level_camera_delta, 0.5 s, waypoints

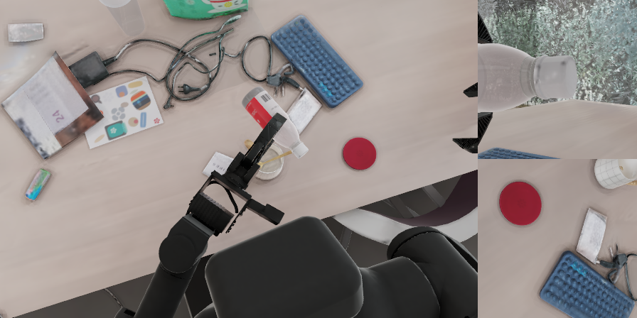R 473 845 259, -56 81 18, 30 0 95, 108. L 87 842 242, 59 6 81, -4 100 -5, 62. Camera 1062, 0 98 19, 100 0 0

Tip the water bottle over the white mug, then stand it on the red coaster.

R500500500500500500500 L610504490449504462459
